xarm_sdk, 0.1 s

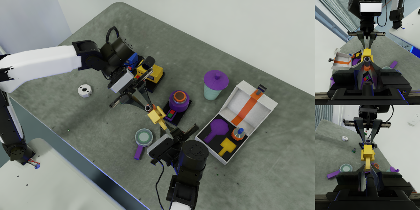R 326 -92 189, 53 77 -36, 81 -33 48, 12. L 339 -18 217, -4 -85 -52, -82 33 -48, 17. Camera 80 -241 821, 40 29 -87, 59 -81 0
right.set_servo_cartesian([325.5, -91.9, 188.8, 127.2, -52.9, 114.2])
right.set_gripper_position(114)
left.set_servo_cartesian([339.5, -17.7, 217.3, -137.5, -45.3, -144.9])
left.set_gripper_position(159)

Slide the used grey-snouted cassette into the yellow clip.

right.set_servo_cartesian([325.5, -91.9, 188.6, 127.3, -52.9, 114.2])
right.set_gripper_position(0)
left.set_servo_cartesian([340.7, -18.0, 215.4, -137.5, -45.2, -144.7])
left.set_gripper_position(20)
